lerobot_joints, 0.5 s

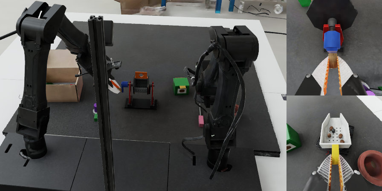R joints 13 89 19 24 21 19, 326 -292 54, 70 -25 -67, -34 -94 0, 14. L joints -16 110 61 -24 39 67, 329 72 71, 1 -67 -74, -100 -1 -1, 15. Camera -727 -118 813, 81 7 -59, 8 -100 0
{"right_j1.pos": 13.1, "right_j2.pos": 89.0, "right_j3.pos": 19.4, "right_j4.pos": 23.7, "right_j5.pos": 20.7, "right_j6.pos": 19.4, "right_grip.pos": 15, "left_j1.pos": -15.8, "left_j2.pos": 110.4, "left_j3.pos": 61.2, "left_j4.pos": -24.4, "left_j5.pos": 39.2, "left_j6.pos": 66.7, "left_grip.pos": 17}

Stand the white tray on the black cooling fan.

{"right_j1.pos": 13.2, "right_j2.pos": 89.9, "right_j3.pos": 18.4, "right_j4.pos": 26.1, "right_j5.pos": 20.7, "right_j6.pos": 19.5, "right_grip.pos": 0, "left_j1.pos": -15.8, "left_j2.pos": 110.4, "left_j3.pos": 61.2, "left_j4.pos": -24.4, "left_j5.pos": 39.2, "left_j6.pos": 66.7, "left_grip.pos": 0}
